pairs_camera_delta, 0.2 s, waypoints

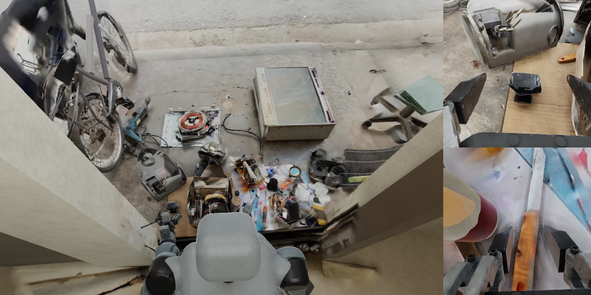R 142 391 1516, 15 0 99, 89 43 -13, 38. L -294 347 1367, -17 -45 88, 98 -17 10, 92. Camera 1511, -1 -54 -84

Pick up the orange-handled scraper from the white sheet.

R: position x=-1 y=+3 z=+3 rotation rx=-0.1 ry=+0.0 rz=-0.2 grip=-7 | L: position x=+1 y=+0 z=+1 rotation rx=+0.0 ry=-0.3 rz=+0.0 grip=+1
